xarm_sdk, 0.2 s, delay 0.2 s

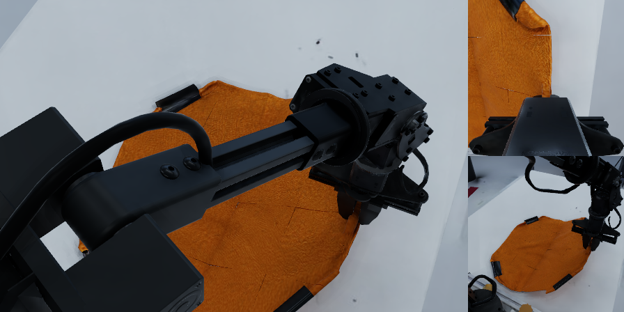R 247 -128 94, -1 -4 -100, -1 -100 4, 9. Camera -13 -113 622, 44 18 -88, 38 -92 0
arm.set_servo_cartesian([246.9, -128.5, 94.0, 177.9, 0.4, -0.4])
arm.set_gripper_position(133)

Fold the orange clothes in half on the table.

arm.set_servo_cartesian([248.7, -68.2, 153.1, 169.6, 0.6, 0.4])
arm.set_gripper_position(0)
